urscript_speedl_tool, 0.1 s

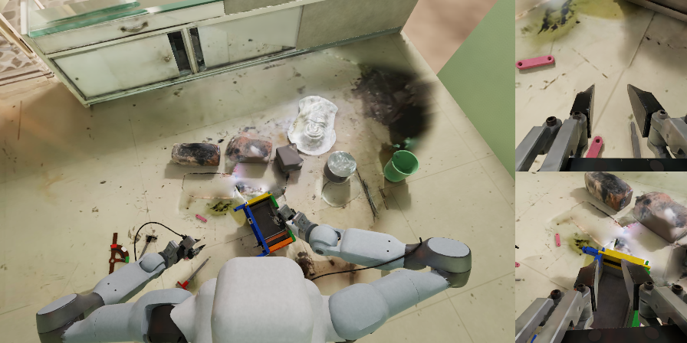R 77 1161 335, -55 65 53, 68 -3 73, 25. L -245 1389 238, 50 75 43, 72 -8 -69, 34. Camera 1509, 2 91 41, 100 -2 0

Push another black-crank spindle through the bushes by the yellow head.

speedl(in_tool([0.098, -0.003, -0.023, -0.33, 0.30, 0.53]), a=5) # right
rq_move(189) # right
speedl(in_tool([-0.082, -0.111, -0.038, 0.11, -0.21, -0.18]), a=5) # left
rq_move(165) # left
